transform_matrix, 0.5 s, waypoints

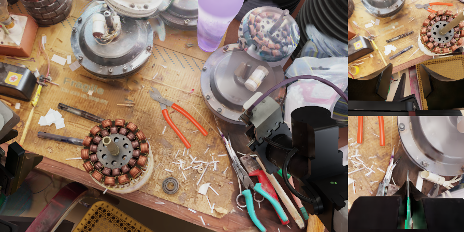R 367 -101 40, 37 60 -71, 88 -47 7, 2. L 184 279 177, 74 -27 -62, -35 -93 -2, 60. Camera 153 -3 748, 28 11 -95, 35 -94 0
right matrix: 0.291 0.882 0.370 0.367 0.654 -0.466 0.596 -0.101 0.698 0.068 -0.713 0.040; gripper: 0.002
left matrix: 0.575 -0.355 0.738 0.184 -0.236 -0.935 -0.266 0.279 0.784 -0.021 -0.621 0.177; gripper: 0.060

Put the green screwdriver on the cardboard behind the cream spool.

right matrix: 0.226 0.898 0.377 0.370 0.631 -0.430 0.646 -0.097 0.742 0.092 -0.664 0.076; gripper: 0.000
left matrix: 0.574 -0.354 0.738 0.184 -0.234 -0.935 -0.267 0.279 0.785 -0.020 -0.619 0.177
